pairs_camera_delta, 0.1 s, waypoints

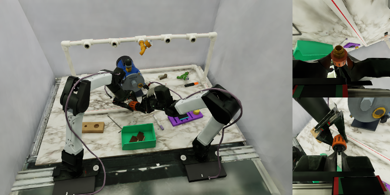R -34 54 1034, -76 -11 64, 64 -30 71, 9. L -75 45 1067, 46 63 63, 48 -77 42, 52. Camera 886, 0 -72 -70

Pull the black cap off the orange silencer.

R: position x=+22 y=+4 z=-16 rotation rx=-0.4 ry=+0.3 rz=+0.6 grip=-9 | L: position x=+2 y=+0 z=-3 rotation rx=-0.1 ry=-0.2 rz=+0.3 grip=-41
